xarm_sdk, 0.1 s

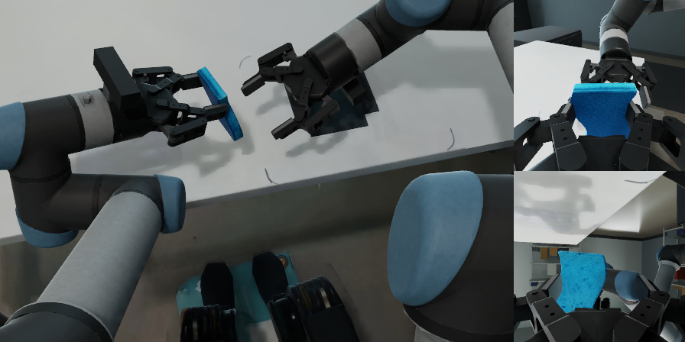R 644 -42 124, -33 90 -28, -94 -34 0, 85. L 657 37 167, 30 -90 -32, -94 -33 7, 56. Camera 142 57 860, 48 -9 -87, -18 -98 0
right.set_servo_cartesian([643.7, -41.8, 124.3, -179.0, 73.5, -69.0])
right.set_gripper_position(848)
left.set_servo_cartesian([656.5, 36.7, 166.8, 167.5, -71.1, -58.6])
left.set_gripper_position(563)

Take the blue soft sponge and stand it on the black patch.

right.set_servo_cartesian([635.5, -65.6, 131.6, -174.1, 68.4, -64.7])
right.set_gripper_position(850)
left.set_servo_cartesian([653.9, 46.0, 156.1, 170.6, -60.1, -61.0])
left.set_gripper_position(165)
